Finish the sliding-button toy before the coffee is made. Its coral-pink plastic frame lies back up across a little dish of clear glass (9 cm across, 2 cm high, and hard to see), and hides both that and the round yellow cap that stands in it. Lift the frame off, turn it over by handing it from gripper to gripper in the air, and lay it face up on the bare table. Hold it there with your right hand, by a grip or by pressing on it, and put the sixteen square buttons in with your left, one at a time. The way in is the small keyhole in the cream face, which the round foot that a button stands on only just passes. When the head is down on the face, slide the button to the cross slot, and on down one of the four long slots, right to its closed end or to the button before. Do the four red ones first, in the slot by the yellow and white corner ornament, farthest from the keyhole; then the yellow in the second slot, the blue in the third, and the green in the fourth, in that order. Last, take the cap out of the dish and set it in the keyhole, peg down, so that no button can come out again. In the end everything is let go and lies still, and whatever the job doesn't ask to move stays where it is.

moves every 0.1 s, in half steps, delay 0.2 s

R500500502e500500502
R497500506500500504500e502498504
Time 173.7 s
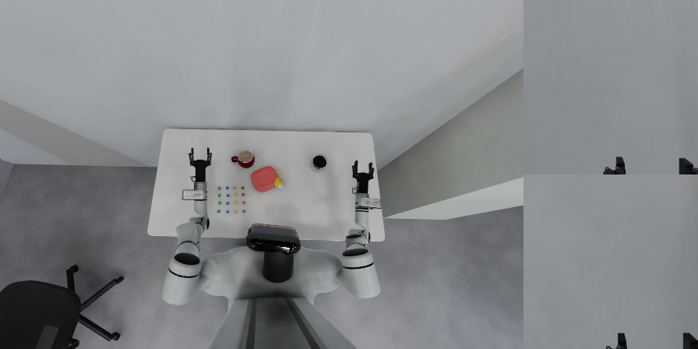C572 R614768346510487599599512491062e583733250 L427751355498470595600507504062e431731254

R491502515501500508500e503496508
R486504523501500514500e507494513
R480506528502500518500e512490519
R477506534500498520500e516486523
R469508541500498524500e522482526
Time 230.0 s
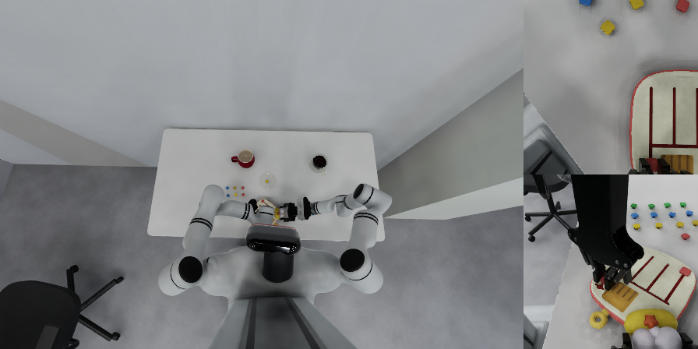C572 R521811293429571500500500600053e586699290 L501810279504600500563498577013e451707285

L487500509
L487500509e482510496
L487500509e480510496
L490500505
L494500505
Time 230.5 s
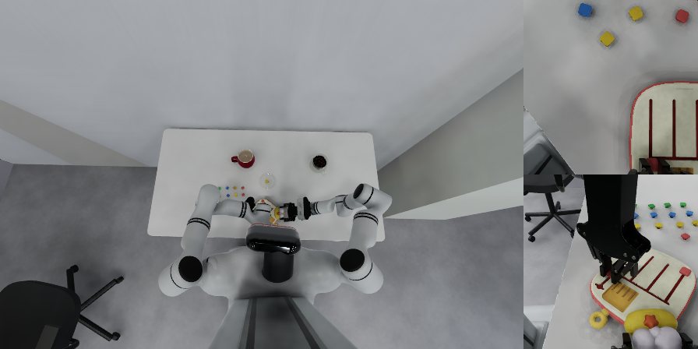C572 R521811293429571500500500600053e586699290 L499810281504600500563498577013e449707285

hold
hold
hold
L505498508
L509498511
L516498517
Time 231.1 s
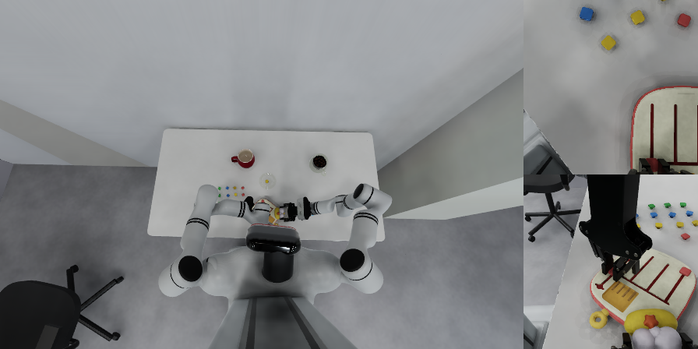C572 R521811293429571500500500600053e586699290 L498810282504600500563498578013e448707285

L522500520
L524500524
L524500522
L524498522
L524498522
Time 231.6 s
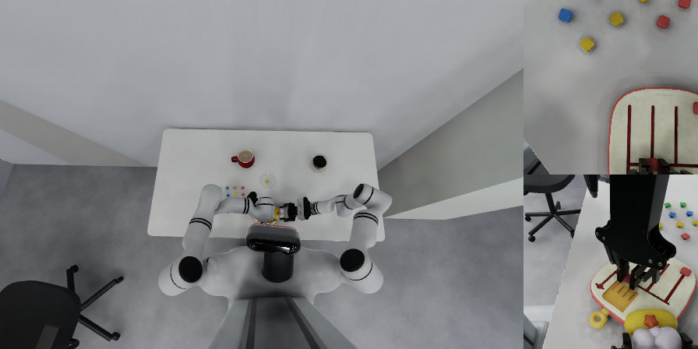C572 R521811293429571500500500600053e586699290 L502810288503600500563498578013e452706285

L522500520
L521500516
L517500511e522484504
L515500509e521482506
L513498511
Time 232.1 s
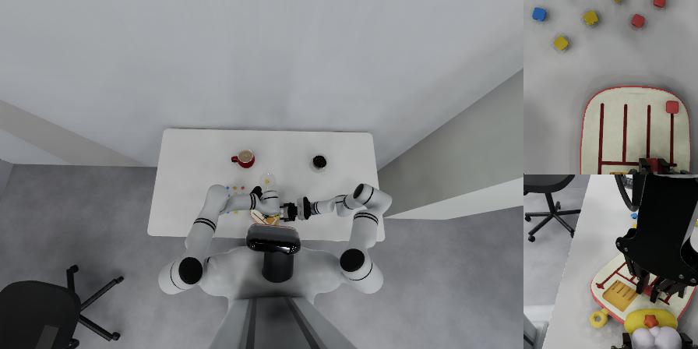C572 R521811293429571500500500600052e586699290 L507810293503600500563498578013e458705284

L511500511
L511500507
L513500507
L513500507
L508500501
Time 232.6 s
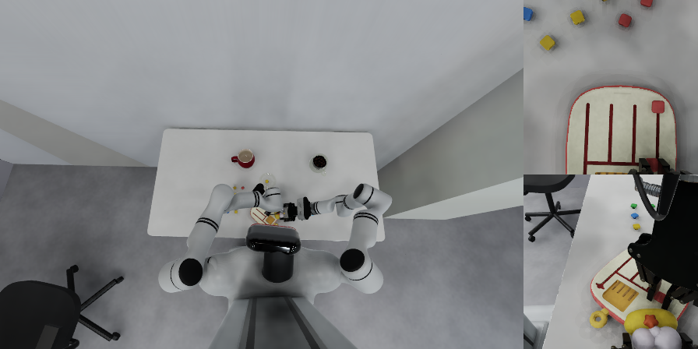C572 R521811293429571500500500600052e586699290 L509810297503600500563498578013e461703285

L504500498e506490503
Le504490504
hold
hold
hold
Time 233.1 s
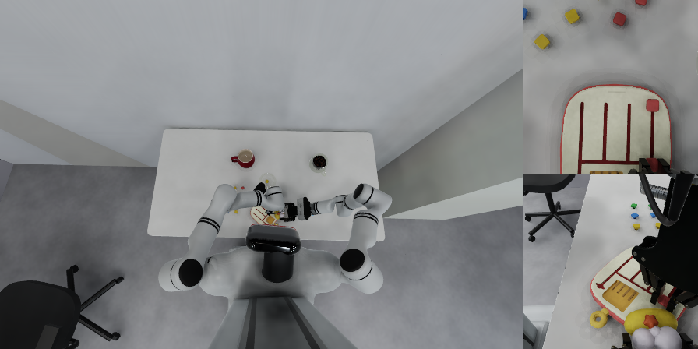C572 R521811292429571500500500600052e586699290 L510810297503600500563498577013e463702285

L496500504
L491500509500502500490
L479500516
L472502521
L468502525
L470502525
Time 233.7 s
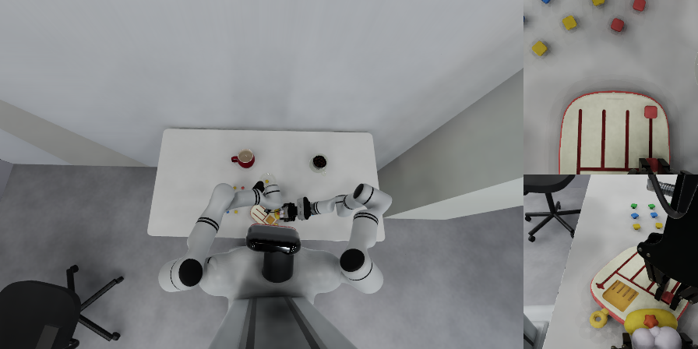C572 R521811292429571500500500600052e586699290 L507810300504600500564498577013e461702286

L470502525
L468502525
L475500518
L483500512
L492502505
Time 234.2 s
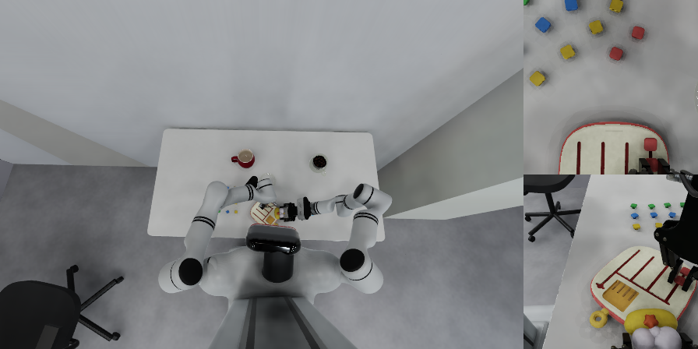C572 R521811293429571500500500600052e586699290 L501810305504600500564498577013e456701287

L494502503
L494500503500500500514
L494500503500500500509
L496500502500500502506
L498500498
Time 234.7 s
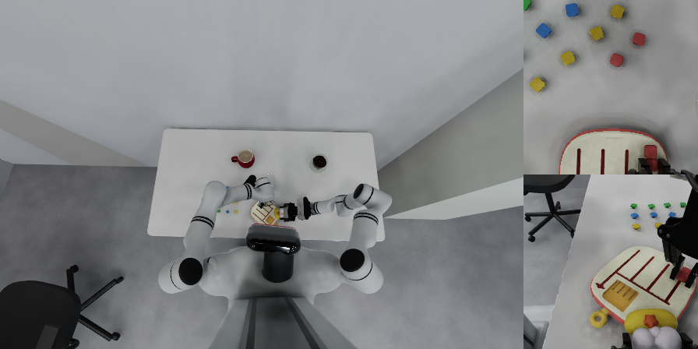C572 R521811293429571500500500600052e586699290 L500810306504600500563498577021e455701287

L496478496500504500500
L492458499
L459468516502514502506
L433488520502526504506
L441498517500518504500
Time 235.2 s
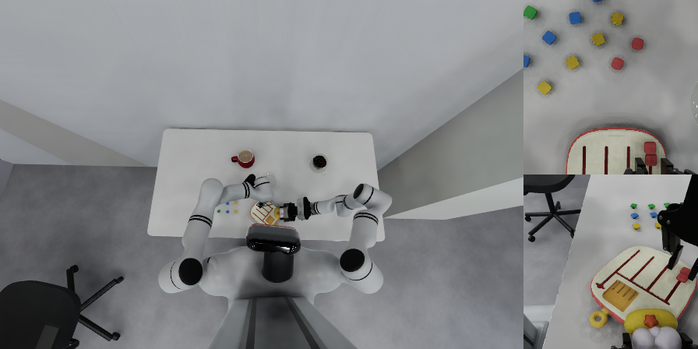C572 R521811293429571500500500600052e586699290 L498804305504600500569497573023e451698289

L449500516500514502500
L451502512500518502500
L447504513500516502500
L465502509502510500500
L470502507500508502500
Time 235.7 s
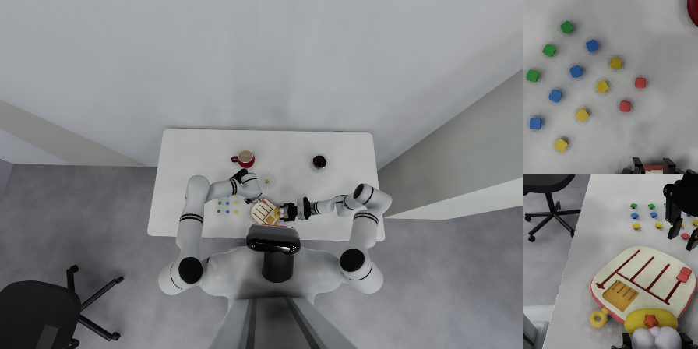C572 R521811293429571500500500600052e586699290 L484805309501600499581499558026e441696290

L476500506500510502500
L477500508500506502500e479510494
L480502506500504500500e479512492
L482504502500504500500
L482500504500506502500
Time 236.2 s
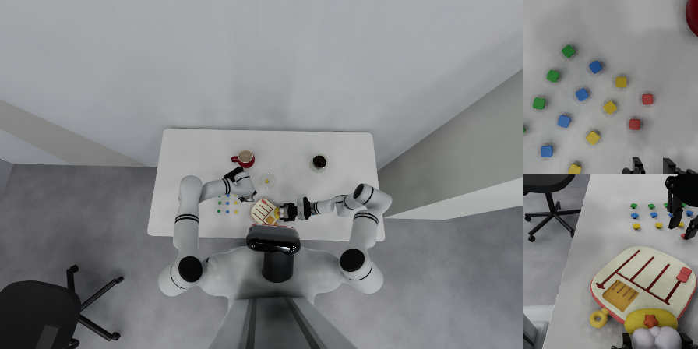C572 R521811293429571500500500600052e586699290 L479805310501600500585500552026e436697289

L482500506
L482500506500504502500
L488500503
hold
hold
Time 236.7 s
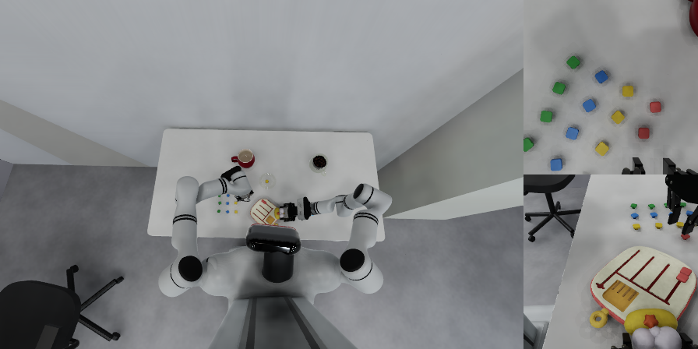C572 R521811293429571500500500600052e586699290 L475805311500600500587500549026e434697289

hold
L493510511
L488520521
L491516515
L497516506
L497518508
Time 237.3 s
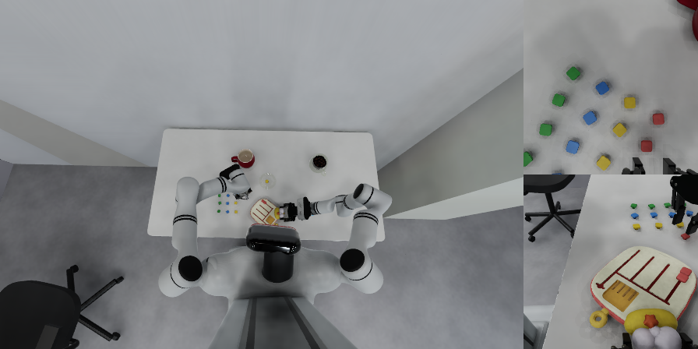C572 R521811293429571500500500600052e586699290 L473808314499600500587501549026e434698288

L497518508
L501514506
L502512504
L502514502
L504516500e501518492
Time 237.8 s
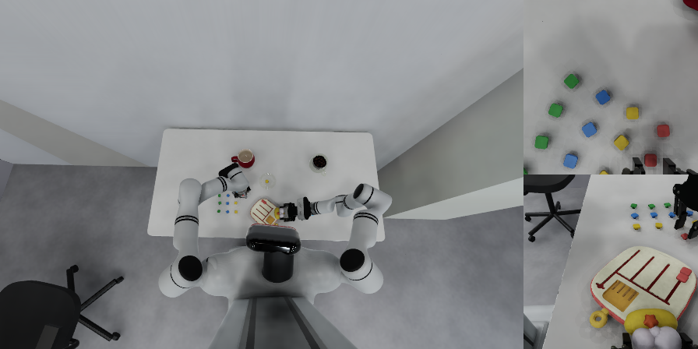C572 R521811293429571500500500600052e586699290 L471811316499600500587501548026e436701287

L504516498e501518490
L499512494
L502504496
hold
hold
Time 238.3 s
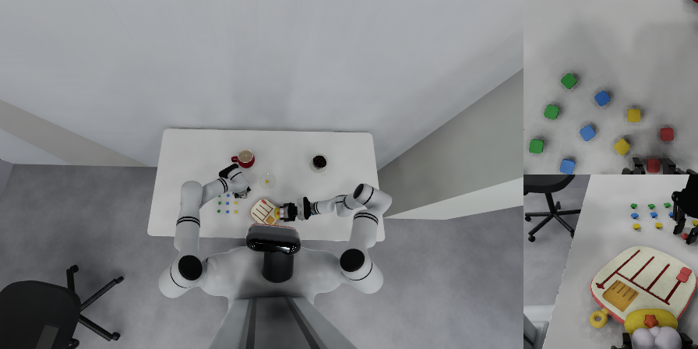C572 R521811293429571500500500600052e586699290 L471814316500600500587501549026e437703286

hold
L502500500500500500481
L500500500500500500481
L500500500500500500489
hold
hold
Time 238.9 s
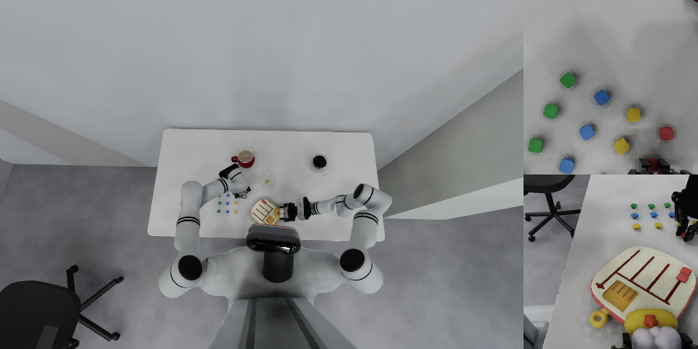C572 R521811293429571500500500600052e586699290 L472814316500600500587500549012e436702287

hold
L500474498
L502450498
L517454482502494498490
L531472461502488498490
L538482449500490500490
L538490451500490500490
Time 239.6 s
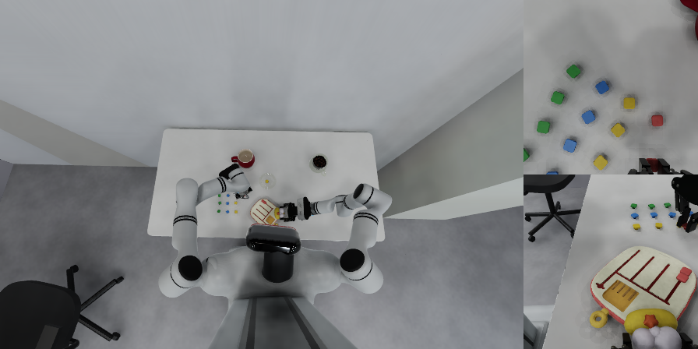C572 R521811292429571500500500600052e586699290 L476806311501600500584499554013e434700288

L545498446500490498490
L547502442500488498490
L529500463
L529500461498496500490
L536500453500488500490
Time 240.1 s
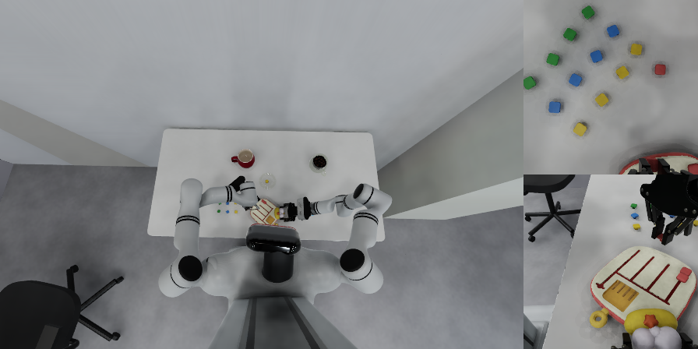C572 R521811292429571500500500600052e586699290 L486805299502600500578498563013e438701288

L551500437498490498490
L531500461
L531500463500496498490
L533500461502490498490
L538502453498492498490
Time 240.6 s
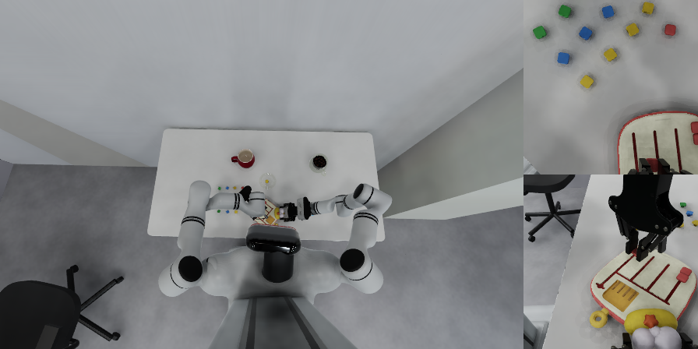C572 R521811292429571500500500600052e586699290 L494805289502600500571498571013e444704286

L527502464498494500490
L522500474500496500490
L516504481
L514508481500498498490
L511510485
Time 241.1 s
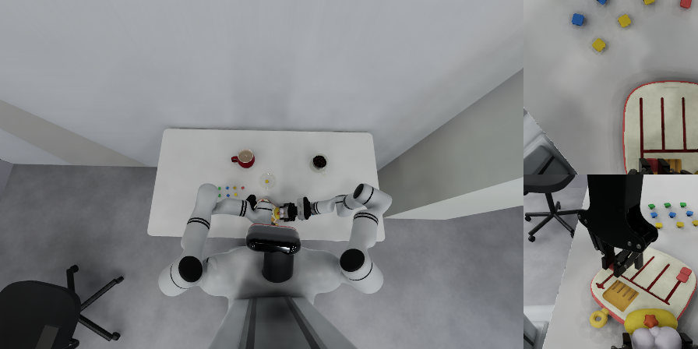C572 R521811292429571500500500600052e586699290 L501805281503600500566498575013e449706285

L509508487500498500490e514498501
L507508487e514496501
L509506489500498500490
L509508489
L505506492
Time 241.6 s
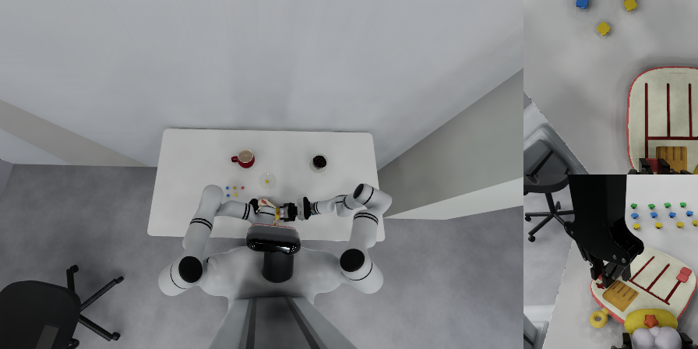C572 R521811292429571500500500600052e586699290 L503807278504600500564497577013e452707284

L502502496
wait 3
L500502498
L500504498
L500504498
L500504498
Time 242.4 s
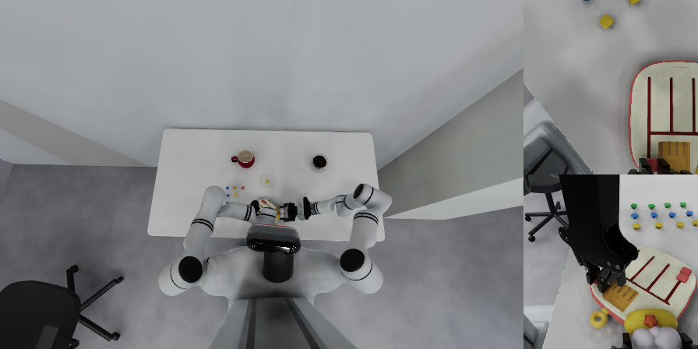C572 R521811292429571500500500600052e586699290 L504808277504600500564497577013e453708284

L500506500
L500506500
L500504498
L500504498
L500508498
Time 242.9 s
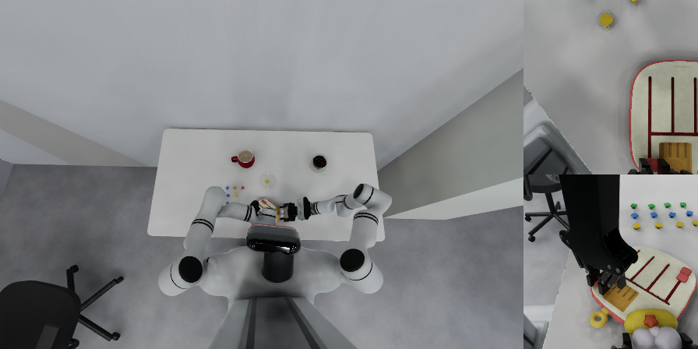C572 R521811292429571500500500600052e586699290 L504809277504600500564497577013e453708283

L500510500
L500506498
hold
hold
hold
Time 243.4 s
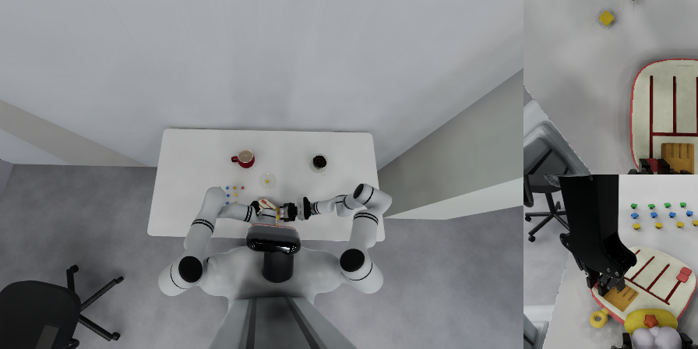C572 R521811292429571500500500600052e586699290 L504810277503600500564497577013e453709283

L494500505
L489498509
L481498516
L479500516
L483500512
L489500509
L489500509
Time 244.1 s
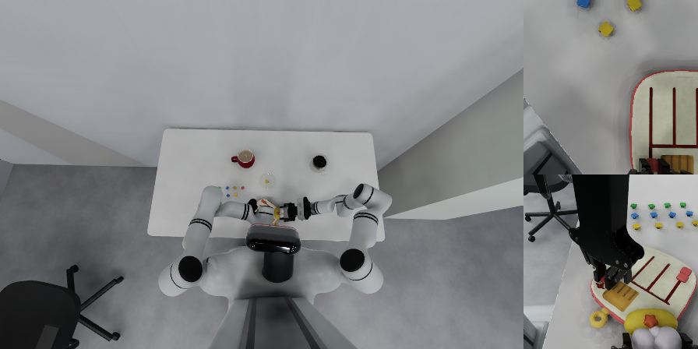C572 R520811293429571500500500600052e586699290 L501810280503600501564497577013e451708284

L487500511
L485500511
L487500509
L491500507
L494500503
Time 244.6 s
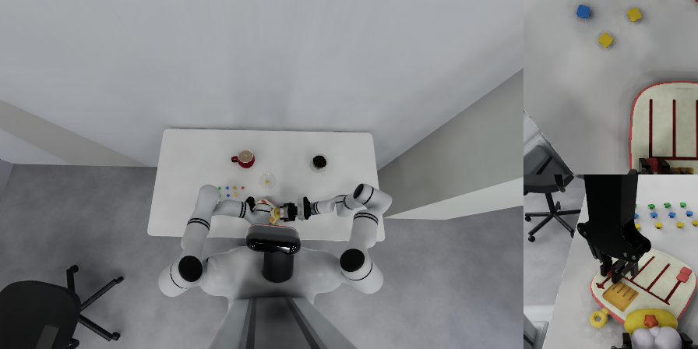C572 R520811293429571500500500600052e586699290 L498810282504600500564497577013e448707284

hold
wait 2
L503500506
L509500509
L518500519
L524498522
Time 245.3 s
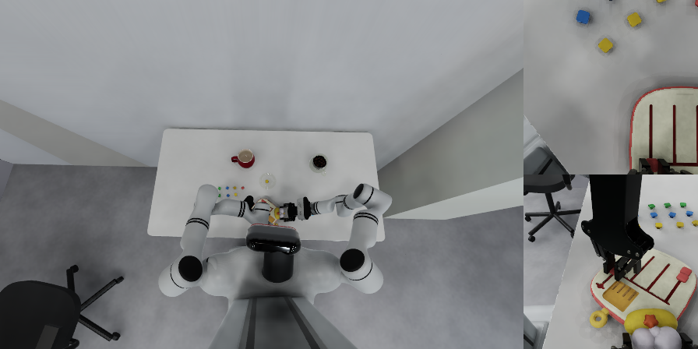C572 R520811293429571500500500600052e586699290 L498810283503600500564498577013e448707285

L524498524
L524500524
L524500522
L526498524
L524498522
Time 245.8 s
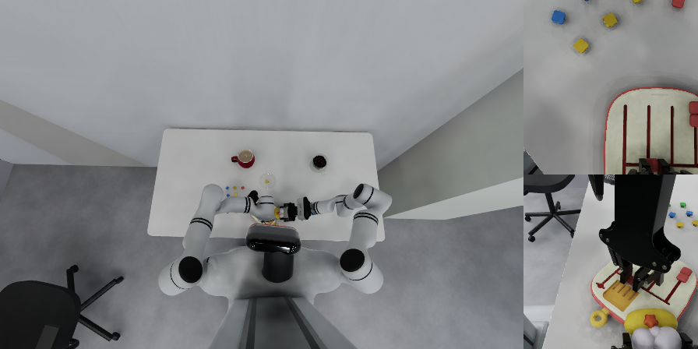C572 R520811293429571500500500600052e586699290 L503810290503600500564497577013e453706285

L522500518
L515500511
L515500511e520484504
L513500509e521482506
L513498513
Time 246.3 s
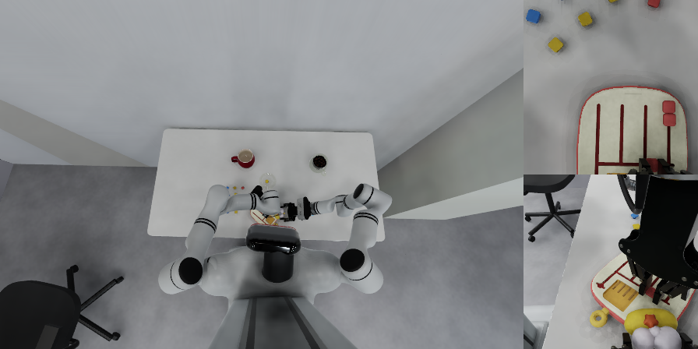C572 R520811293429571500500500600052e586699290 L507810294503600500564498577013e458705284

L511498511
L513500509
L513500507
L508500501
L504500498
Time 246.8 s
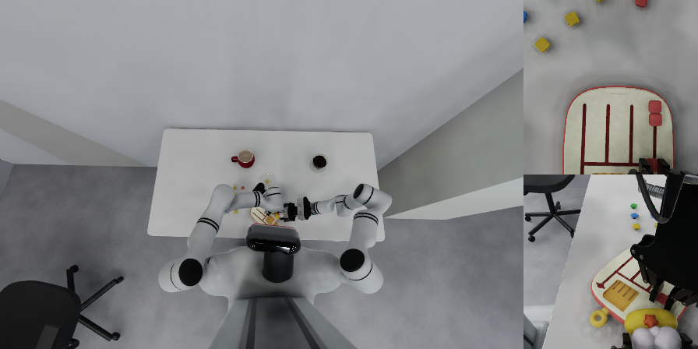C572 R520811293429571500500500600052e586699290 L510810297503600501564497577013e462703285

hold
hold
L496500502
L491500507
L481500518
L474500524
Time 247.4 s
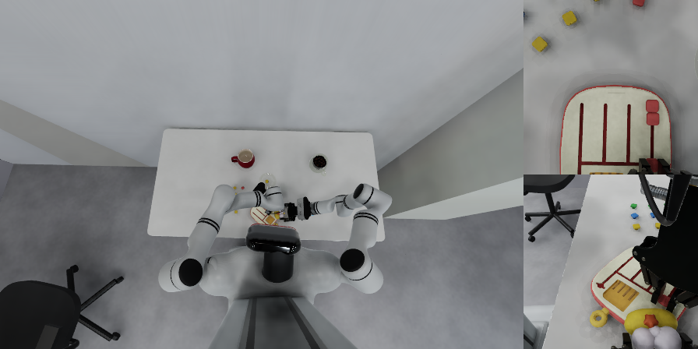C572 R520811293429571500500500600052e586699290 L510810298504600500564497576013e461703285

L470502527
L470502527
L478500520e487488509
L485500513e493488509
L491500509
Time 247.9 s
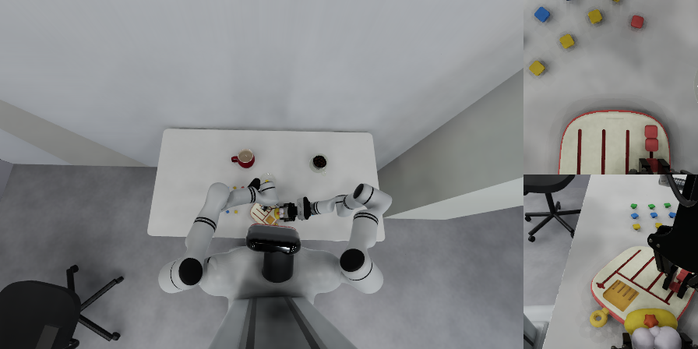C572 R520811293429571500500500600052e586699290 L504810302504600500564498576013e458703286

L496500504
L496498504500500500514
L496498504500500500509
L496498504500500500505
L498498504
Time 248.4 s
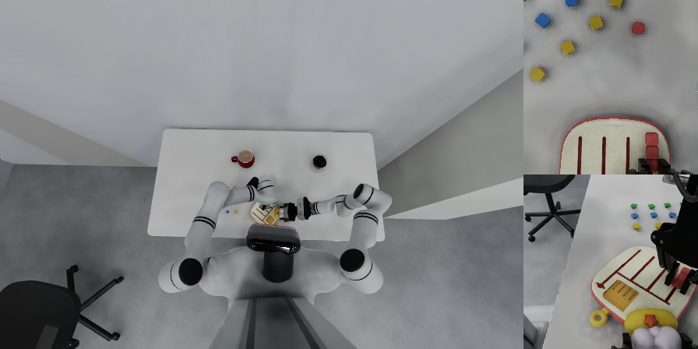C572 R520811293429571500500500600052e586699290 L503810303504600500564498577020e457701287

L493476507
L489454509500502500500
L464466525500510502507
L443490537502514504507
L431500540500512504505
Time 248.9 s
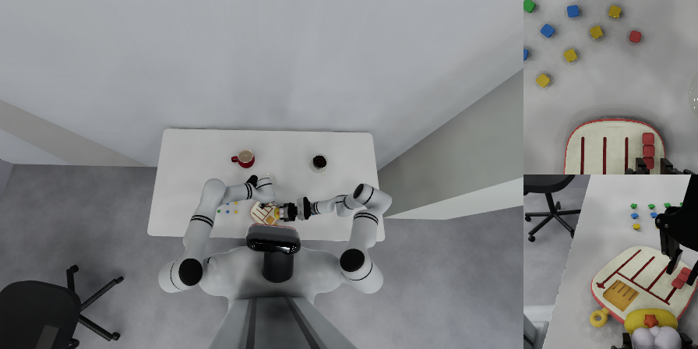C572 R520811293429571500500500600052e586699290 L500804305504600500568498573022e453698289

L435502538500514502500
L437502538500510502500
L444504531500508502500
L458502526500506502500
L468502519500506500500
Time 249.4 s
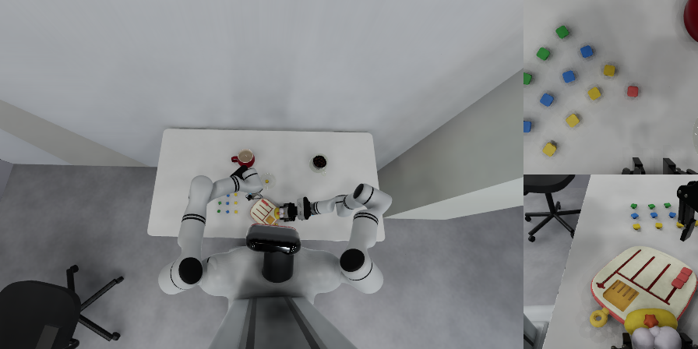C572 R520811293429571500500500600052e586699290 L485805314501600500577499564026e444697290

L473502516500506500500
L475502514
L483500512500502500500
L487500507
L489500507500502500500
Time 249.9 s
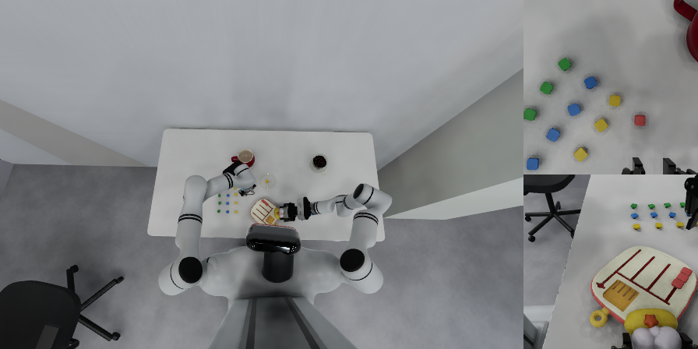C572 R520811293429571500500500600052e586699290 L478806318500600500580500560026e440696290

L487500507
L487500509500502500500
L489500509
L494500505
hold
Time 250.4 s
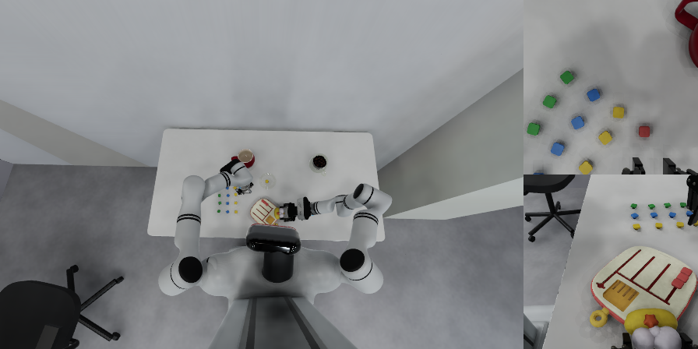C572 R520811293429571500500500600052e586699290 L475806320500600500581500558026e439697290

hold
hold
L493508511
L486516521
L491514513
L500516504
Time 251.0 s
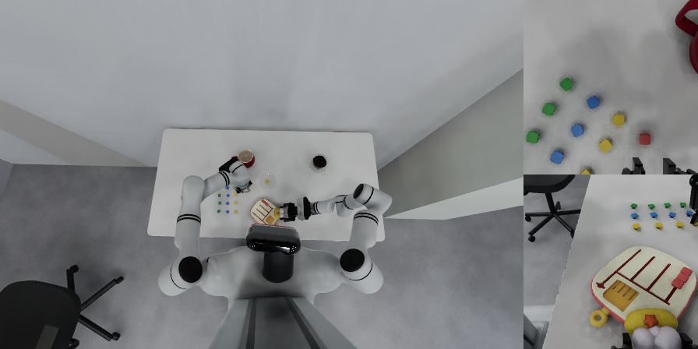C572 R520811293429571500500500600052e586699290 L472807323500600501581500558026e439697289

L498520504
L494520505
L498516502
L500514504
L502514500
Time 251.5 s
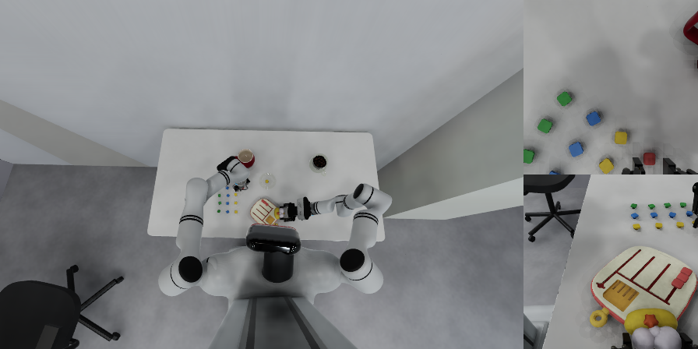C572 R520811293429571500500500600052e586699290 L471811325500600500581500558026e442700288

L506514495
L506516495
L504512496
L504506496
L504502498
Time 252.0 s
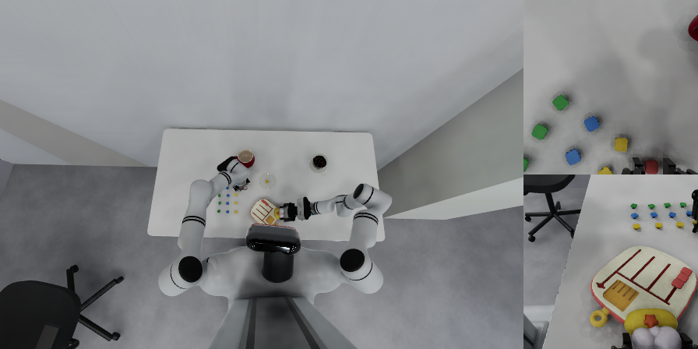C572 R520811293429571500500500600052e586699290 L470814326500600500581500559026e444702287

L504500498
L504500496
L504500498
hold
L500500500500502500481
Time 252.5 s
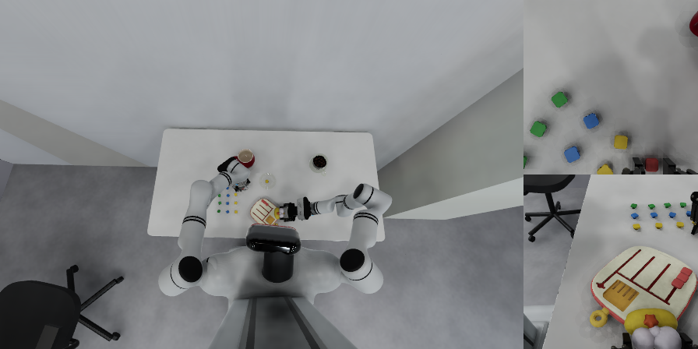C572 R520811293429571500500500600052e586699290 L471814325500600500581500559026e444703287

L504500498500502500481
L502500498500500500489
hold
hold
hold
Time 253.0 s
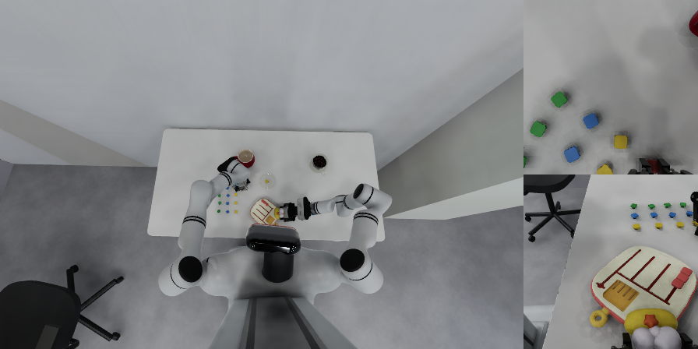C572 R520811293429571500500500600052e586699290 L471814325500600500581500558012e443702288

L500476500
L500454500
L511456483500498500490
L523468460500494500490
L530478451500494500490
L528488455502494500490
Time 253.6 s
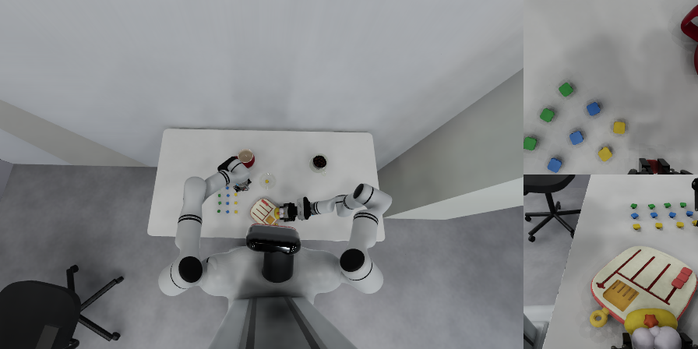C572 R520811293429571500500500600052e586699290 L476806318501600499579500561012e440698289

L534496449502494500490
L537498445500494500490
L541498444500496498490
L541500440500496498490
L539502440498494500490
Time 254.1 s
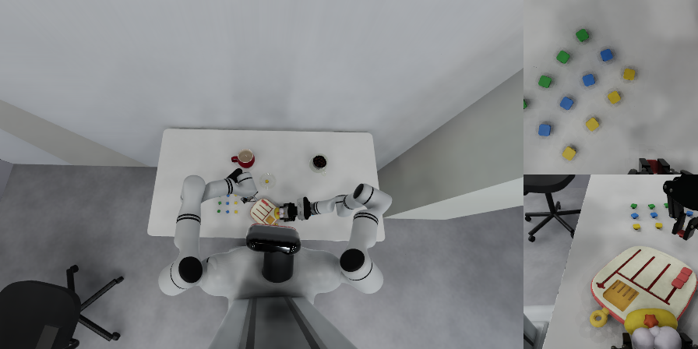C572 R520811293429571500500500600052e586699290 L484805307502600500574498567012e440697290

L541500440498494500490e519526490
L543500438500494498490e519528488
L543502436500494498490
L539502440500496498490
L535500447500496498490
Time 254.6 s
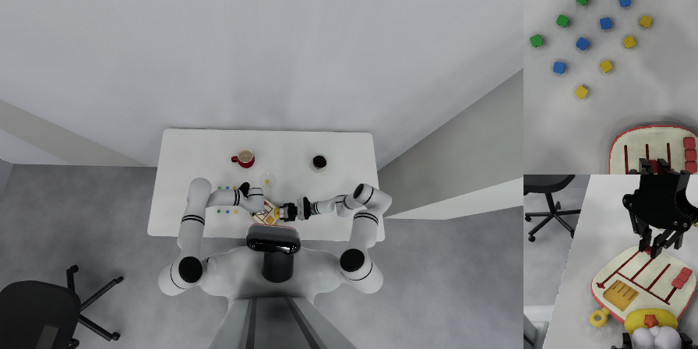C572 R520811293429571500500500600052e586699290 L494805292502600500569498573012e444701288

L528500455
L525500466498498500490
L518500472
L514506479
L513510485500498500490
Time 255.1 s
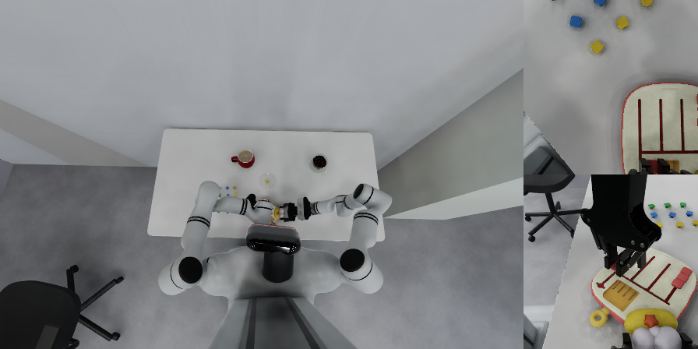C572 R520811293429571500500500600052e586699290 L501805282503600500566498575012e450703287

L509510487
L507508489
L507508489500498500490
L509508487
L509508487
